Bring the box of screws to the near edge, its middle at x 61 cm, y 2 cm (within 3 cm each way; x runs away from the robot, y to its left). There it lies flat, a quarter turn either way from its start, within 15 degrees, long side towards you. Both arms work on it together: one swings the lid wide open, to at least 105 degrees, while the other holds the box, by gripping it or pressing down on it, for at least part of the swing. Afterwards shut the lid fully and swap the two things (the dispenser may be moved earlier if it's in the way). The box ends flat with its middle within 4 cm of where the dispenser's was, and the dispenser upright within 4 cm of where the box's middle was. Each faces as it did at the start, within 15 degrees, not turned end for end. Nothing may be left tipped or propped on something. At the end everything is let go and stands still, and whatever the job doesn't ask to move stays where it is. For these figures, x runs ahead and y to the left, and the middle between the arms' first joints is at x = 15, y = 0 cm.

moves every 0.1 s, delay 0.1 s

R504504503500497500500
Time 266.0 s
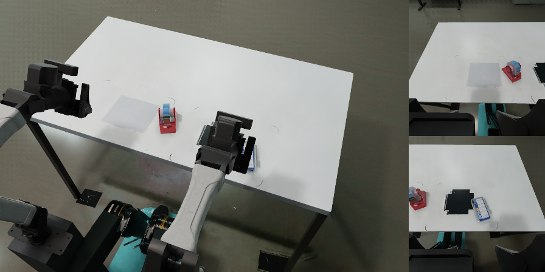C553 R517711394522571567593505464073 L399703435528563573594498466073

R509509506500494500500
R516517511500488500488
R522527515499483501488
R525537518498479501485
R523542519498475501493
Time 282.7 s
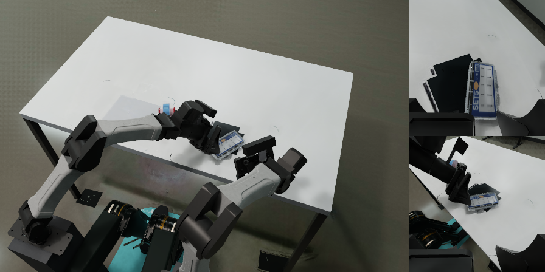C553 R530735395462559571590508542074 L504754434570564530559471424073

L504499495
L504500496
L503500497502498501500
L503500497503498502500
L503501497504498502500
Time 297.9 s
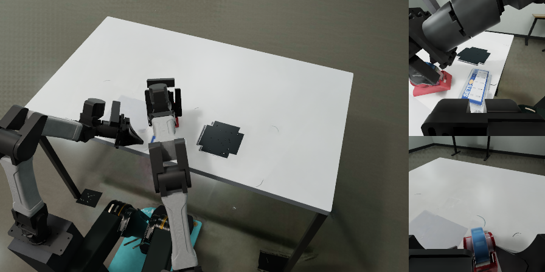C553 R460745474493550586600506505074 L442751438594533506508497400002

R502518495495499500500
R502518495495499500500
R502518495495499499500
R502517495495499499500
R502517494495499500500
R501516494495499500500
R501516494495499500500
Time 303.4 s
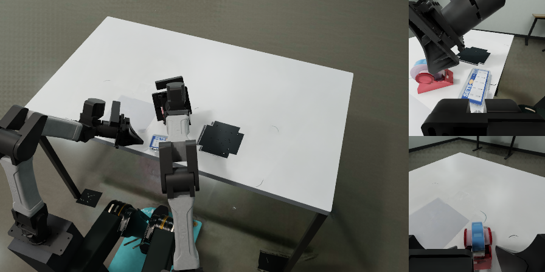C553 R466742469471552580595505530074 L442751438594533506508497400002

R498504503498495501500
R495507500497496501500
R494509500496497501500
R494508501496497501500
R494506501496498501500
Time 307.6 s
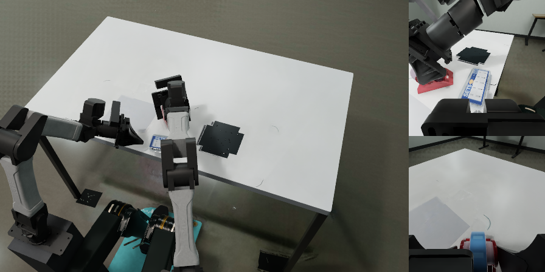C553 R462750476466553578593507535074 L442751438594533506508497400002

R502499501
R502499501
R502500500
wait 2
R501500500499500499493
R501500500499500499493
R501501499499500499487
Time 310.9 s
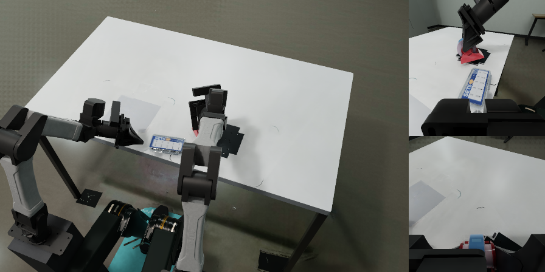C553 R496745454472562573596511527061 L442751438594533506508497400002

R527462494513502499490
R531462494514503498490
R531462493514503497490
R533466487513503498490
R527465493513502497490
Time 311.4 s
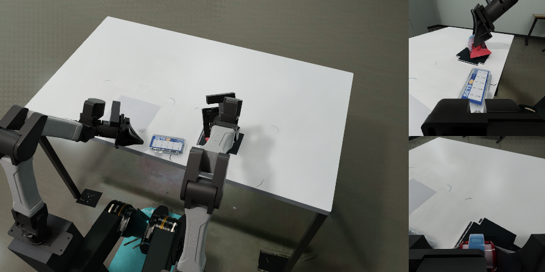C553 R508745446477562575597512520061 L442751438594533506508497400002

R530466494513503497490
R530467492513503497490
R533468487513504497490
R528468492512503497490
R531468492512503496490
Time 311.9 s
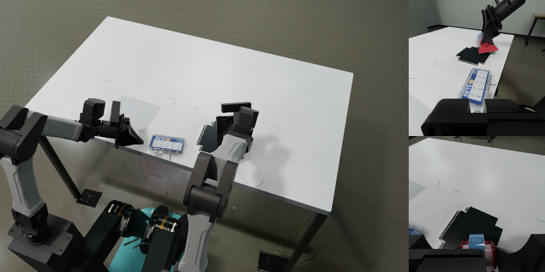C553 R521745437483562577599512511061 L442751438594533506508497400002

R531469492513503495490
R528471491512502496490
R526478493512502496490
R522482499512501495490
R515484502512500495490
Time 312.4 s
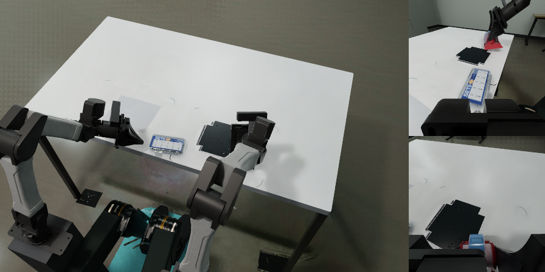C553 R532747431489561579599512505061 L442751438594533506508497400002

R509485506511498495490
R507487508510499495490
R506490507509499496490
R505491507508499497490
R505493506507499497490
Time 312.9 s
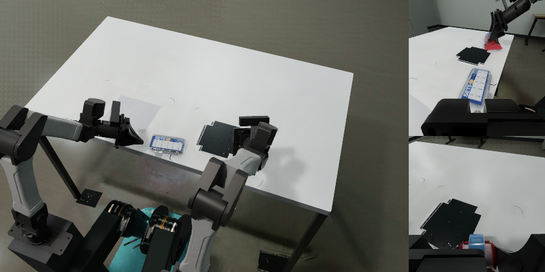C553 R533748431489557581599510506061 L442751438594533506508497400002

R505496505506499498490
R504499505506499498490
R504501505505500498490
R504501505505500498490
R504501504504500499490
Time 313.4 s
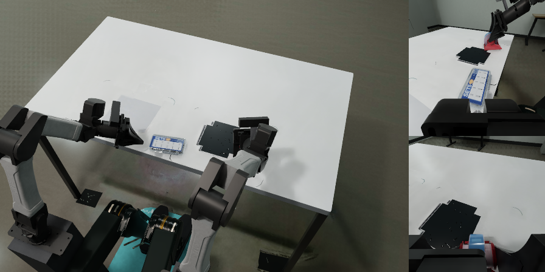C553 R533748431490555583599508507061 L442751438594533506508497400002

R503501503503500499490
R503501503
R503501502
R503501502
R502501502
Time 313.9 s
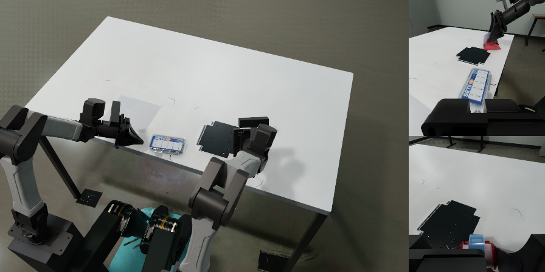C553 R533748432490554583599507507061 L442751438594533506508497400002

hold
hold
hold
hold
hold
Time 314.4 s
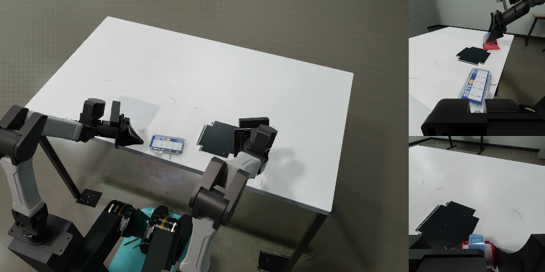C553 R534749432490553584599507508061 L442751438594533506508497400002

R500500499500500501514
R500500499500500501514
R499500499500500501511
hold
R499498501
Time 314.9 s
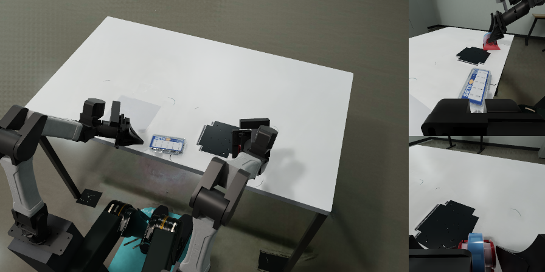C553 R534749432490553584599507507074 L442751438594533506508497400002

R499497501
R499497501
R500497501
R500490500
R500483499
R500472496
R501459494
R504445483503500498500
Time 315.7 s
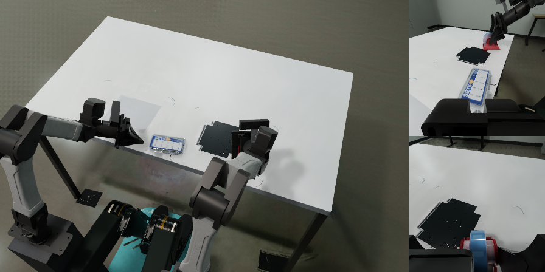C553 R533750430488556582599511507074 L442751438594533506508497400002

R506435475505500497500
R505447464505500496500
R501467457503499497500
R495490454
R478506465499499500500
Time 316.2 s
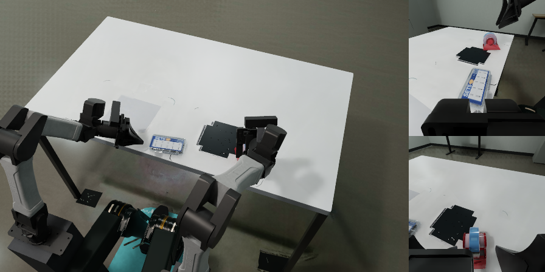C553 R536732417492551586600508505074 L442751438594533506508497400002

R465508478502501499500
R457503488506502498500
R471491500508502496500
R478484508510505494500
R479484511512507494500
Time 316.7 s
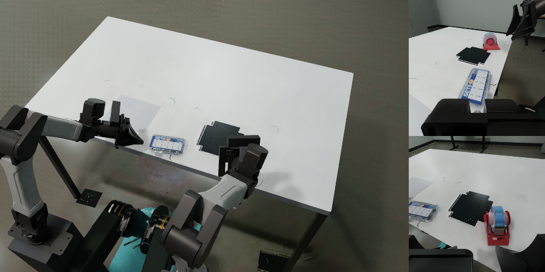C553 R520740409488552585599511506074 L442751438594533506508497400002

R470489507511508495500
R475490507509507496500
R478489508510508496500
R479489509511509495500
R472493506512510496500
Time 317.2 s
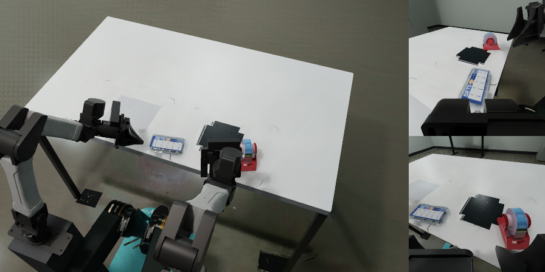C553 R507742410494547588600509503074 L442751438594533506508497400002

R477490507511508497500
R478489507511509497500
R478487509513510497500
R473490508513511497500
R477490507511509498500
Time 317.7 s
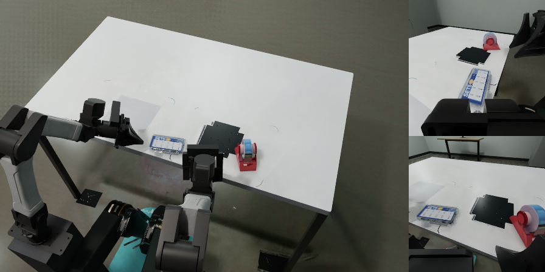C553 R491746410497542591600506501074 L442751438594533506508497400002

R479491507511510498500
R478494507511511499500
R472498505510512499500
R478497504509510499500
R480494506510511500500
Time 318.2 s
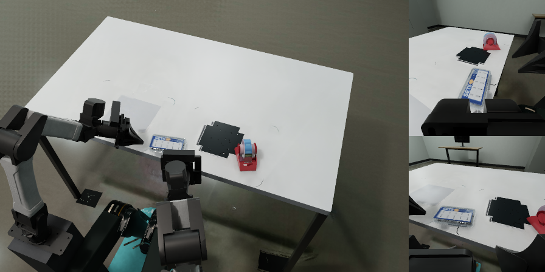C553 R476749410500536593600504498074 L442751438594533506508497400002

R478492508511511500500
R471495509511511500500
R476492508509509500500
R482489516510509501500
R486485523510509502500
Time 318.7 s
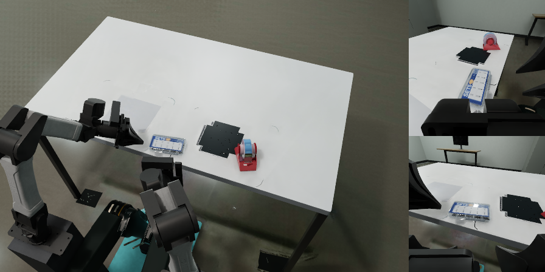C553 R465753410506532595600501493074 L442751438594533506508497400002

R484487524509508502500
R482491519507505502500
R487490514507504502500
R491491513506504502500
R493491513505504501500
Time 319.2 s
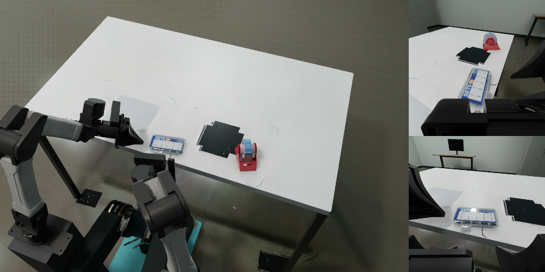C553 R460754416510528595599502489074 L442751438594533506508497400002

R491490513505503501500
R490490512505502501500
R491492511505502501500
R491493511504502501500
R491493511504502501500
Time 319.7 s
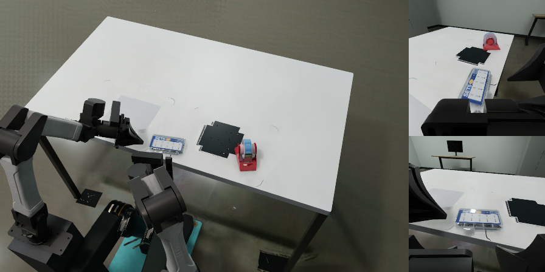C553 R458755419511527596599502488074 L442751438594533506508497400002

R492490510504502502500
R494490507504502501500
R496490506504502501500
R497491505503502501500
R497491505503502501500
R497490505503502501500
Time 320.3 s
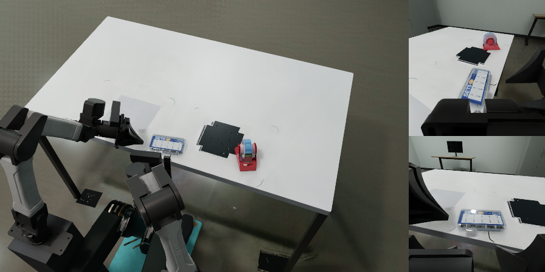C553 R457755420511527596599503488074 L442751438594533506508497400002

R497492504503502501500
R498495502
R500497501
hold
hold
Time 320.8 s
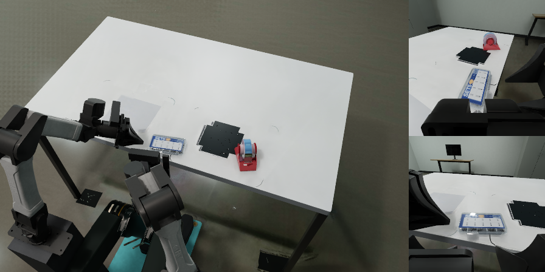C553 R456753421513524596599504486074 L442751438594533506508497400002

hold
R499500507500500500493
R499502513500500500493
R499504518500501500487
R499508517499500499487
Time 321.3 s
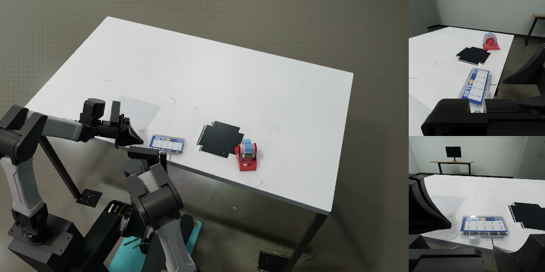C553 R454752424513523597599505486062 L442751438594533506508497400002

R502509514498500499487
R504509511498500499492
R504509509498500499491
R502511507497499498500
R502510505497499498500
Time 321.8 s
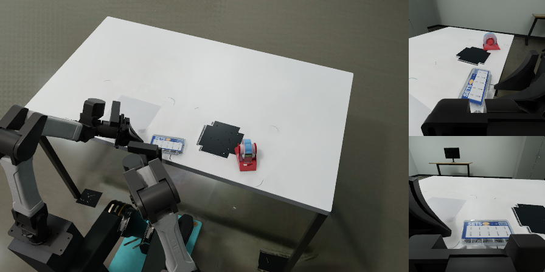C553 R454754429514522596599505484041 L442751438594533506508497400002

R503511504498499499500
R504512503498499499500
R504512503498498499500
R503509503
R502504503
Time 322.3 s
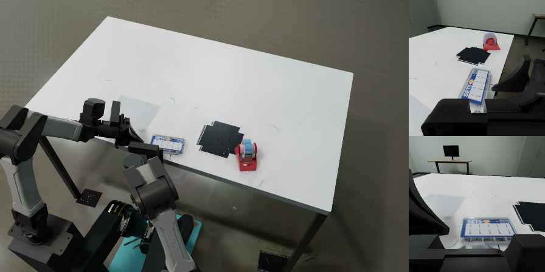C553 R455757430515524596599505484041 L442751438594533506508497400002

R501502503
R501502502
R501502502
R502503501
R502503501
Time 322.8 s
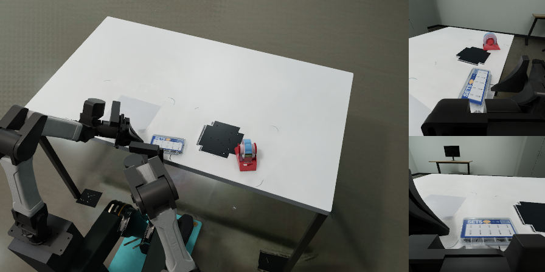C553 R455757431514523596599505485041 L442751438594533506508497400002

R501503500
hold
hold
hold
hold
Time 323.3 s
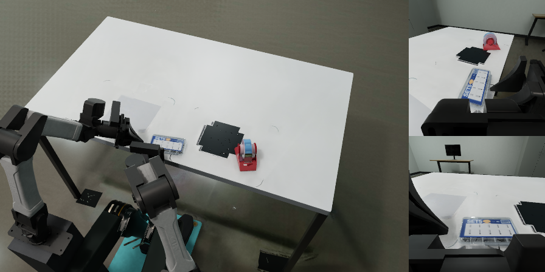C553 R455758431513524596599505486041 L442751438594533506508497400002

R500500500500501500495
R500500500500501500495
R500500500500501500490
R500500500500501500490
R500500500500501500490
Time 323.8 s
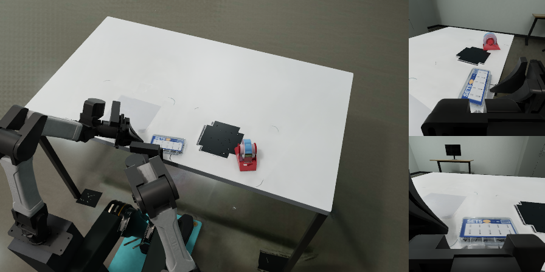C553 R455758431513524596599504486025 L442751438594533506508497400002

R500500500500500500490
R501500500500501500495
R501500499500500500495
R501498500498501500495
R501496501496501500505
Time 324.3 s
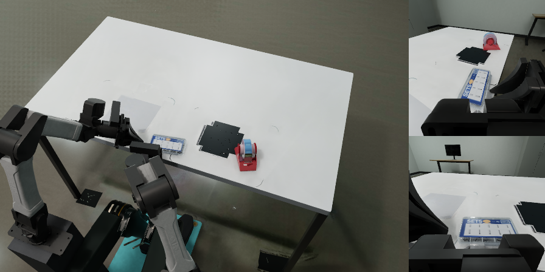C553 R455758431513524596599504485024 L442751438594533506508497400002

R501492500491501501500
R501488499487500502500
R502484498481500503500
R503482499477499504500
R503481499474499505500
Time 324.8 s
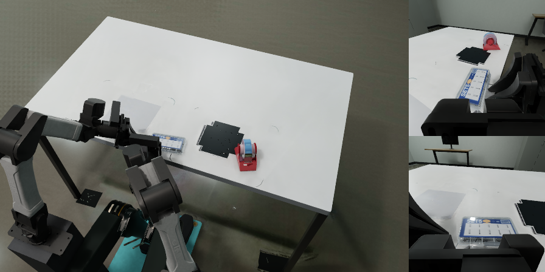C553 R455755433514538591599503483024 L442751438594533506508497400002

R503482496472499506500
R503486493470499506500
R503489490469499506500
R504492489469499505500
R504498488469499505500
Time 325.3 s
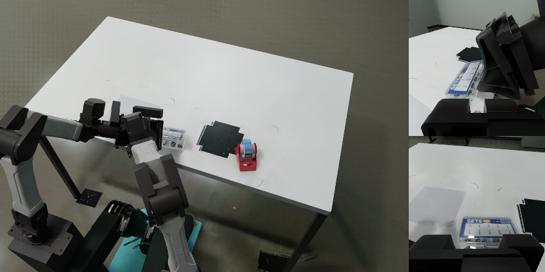C553 R455744440511563577598506481024 L442751438594533506508497400002

R504508485467499505500
R505513482466499505500
R504513479473499504500
R503513476480499502500
R502512474486499501500
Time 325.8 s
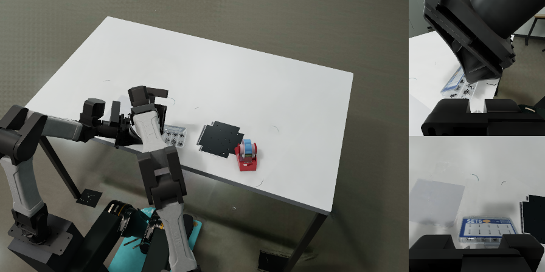C553 R456744442508581558598505480024 L442751438594533506508497400002

R500509481490499501500
R499505489494500502500
R499503493496500502500
R499501496
hold
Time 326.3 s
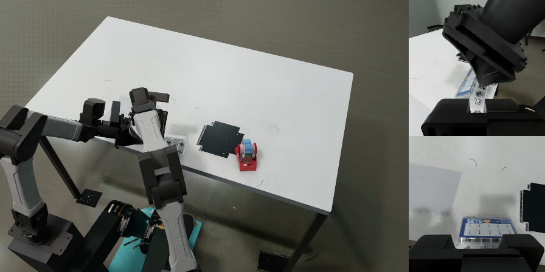C553 R456746437507586551598504480024 L442751438594533506508497400002

hold
hold
hold
hold
hold
R501500501501500499526
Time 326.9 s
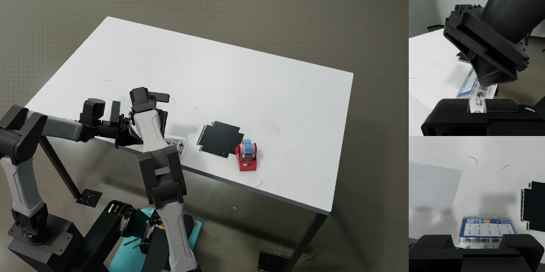C553 R456746437506586550598505480024 L442751438594533506508497400002

R501500501501500500526
R501500501501500500517
hold
hold
hold
